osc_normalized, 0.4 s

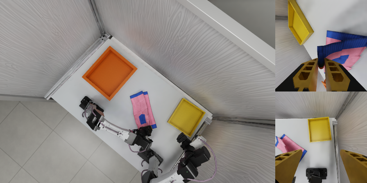R 274 -358 319, 50 -2 -86, -2 -100 1, 94. L 164 -143 139, 54 -25 -80, -68 44 -59, 11. Camera 235 24 1254, 8 6 -100, 63 -78 0

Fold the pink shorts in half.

[0.000, 0.000, 0.000, 0.000, 0.000, 0.000, -1.00, 0.168, -0.110, -0.186, 0.089, 0.180, -0.010, 1.00]
